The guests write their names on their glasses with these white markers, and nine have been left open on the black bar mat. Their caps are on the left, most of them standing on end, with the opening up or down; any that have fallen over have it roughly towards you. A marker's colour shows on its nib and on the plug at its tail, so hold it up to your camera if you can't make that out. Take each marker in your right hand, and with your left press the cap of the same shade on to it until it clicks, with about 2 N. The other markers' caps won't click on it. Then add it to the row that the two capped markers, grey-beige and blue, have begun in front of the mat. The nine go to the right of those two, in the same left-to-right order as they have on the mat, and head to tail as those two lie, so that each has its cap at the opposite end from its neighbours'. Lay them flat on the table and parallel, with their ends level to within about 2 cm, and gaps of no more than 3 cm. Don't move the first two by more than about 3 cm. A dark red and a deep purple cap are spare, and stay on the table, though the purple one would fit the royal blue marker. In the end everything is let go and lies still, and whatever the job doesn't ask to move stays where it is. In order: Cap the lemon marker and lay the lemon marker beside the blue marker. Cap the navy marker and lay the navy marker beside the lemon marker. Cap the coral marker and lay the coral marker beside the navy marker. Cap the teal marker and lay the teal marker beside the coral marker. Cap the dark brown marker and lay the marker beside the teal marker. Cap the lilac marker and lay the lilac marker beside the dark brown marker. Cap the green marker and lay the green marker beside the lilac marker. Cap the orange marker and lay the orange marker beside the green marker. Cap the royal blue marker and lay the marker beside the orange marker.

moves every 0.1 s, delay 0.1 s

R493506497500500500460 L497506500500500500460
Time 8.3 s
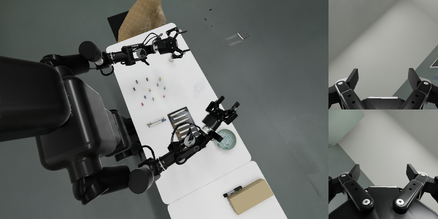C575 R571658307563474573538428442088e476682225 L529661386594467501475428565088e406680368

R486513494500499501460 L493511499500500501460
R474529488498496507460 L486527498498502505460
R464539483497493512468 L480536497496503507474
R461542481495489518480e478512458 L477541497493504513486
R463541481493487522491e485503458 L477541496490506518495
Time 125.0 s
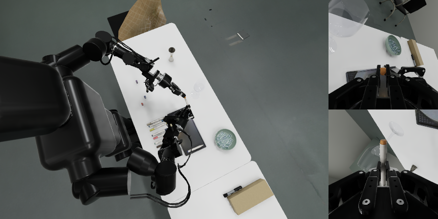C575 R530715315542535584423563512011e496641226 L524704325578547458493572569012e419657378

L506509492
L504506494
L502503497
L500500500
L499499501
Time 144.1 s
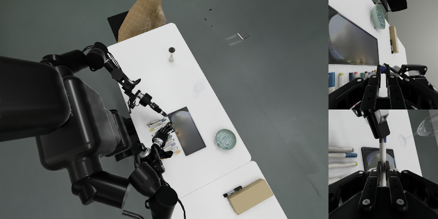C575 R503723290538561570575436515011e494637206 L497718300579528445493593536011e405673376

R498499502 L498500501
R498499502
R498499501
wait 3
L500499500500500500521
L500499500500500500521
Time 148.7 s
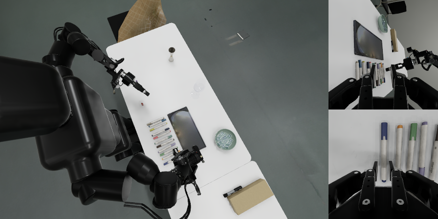C575 R513743235484599499457494590024e495628217 L471711330579528445492593536030e376654389

R515473479522505495500
R510481481515504497500
R507487485507503499500
R504494494
R502498497
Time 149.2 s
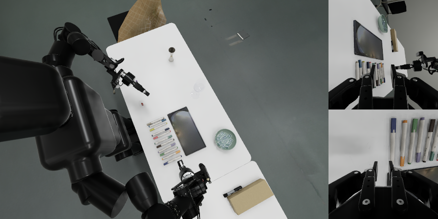C575 R519733227490597524461474588024e489622197 L471711330579528445492593536030e376654389

hold
hold
hold
hold
hold
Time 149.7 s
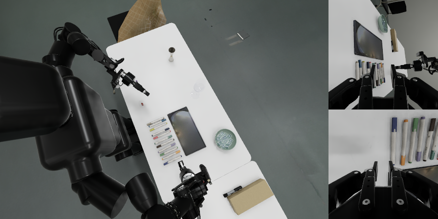C575 R519732227490597524461474588024e489622197 L471711330579528445492593536030e376654389

hold
hold
hold
hold
hold
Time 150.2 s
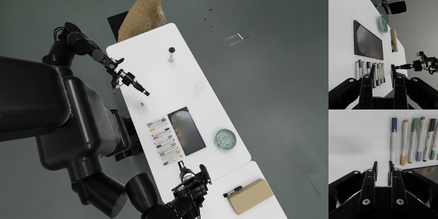C575 R519732227490596524461474588024e489622197 L471711330579528445492593536030e376654389

hold
hold
hold
hold
hold
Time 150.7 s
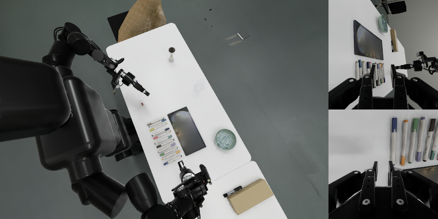C575 R519732227490596524461474588024e489622197 L471711330579528445492593536030e376654389

done
